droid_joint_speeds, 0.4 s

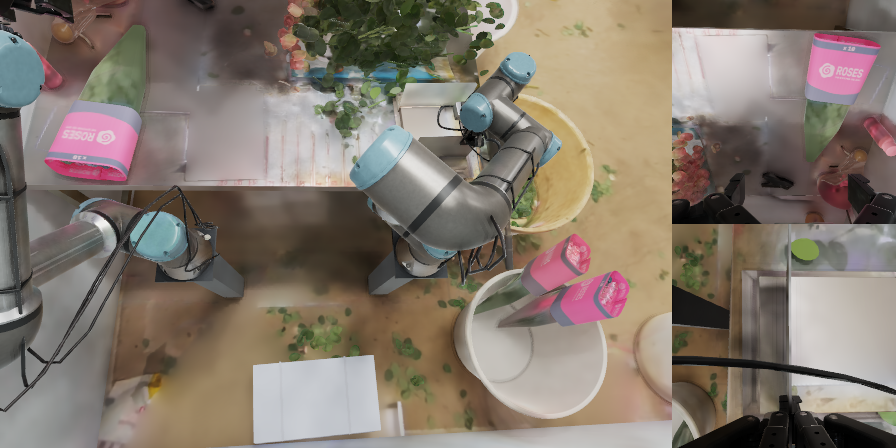R joints 45 -109 134 -114 -91 43, 313 -479 135, -2 -1 -100, 100 4 -2, 4. L joints 73 -128 88 -77 -81 -16, 290 443 564, 48 2 -88, -2 100 1, 88. Camera -248 -8 1097, 30 -7 -95, -3 -100 7

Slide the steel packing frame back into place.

[-0.05, -0.04, 0.03, 0.01, 0.00, -0.05, 1.00, 0.00, 0.00, 0.00, 0.00, 0.00, 0.00, 0.00]
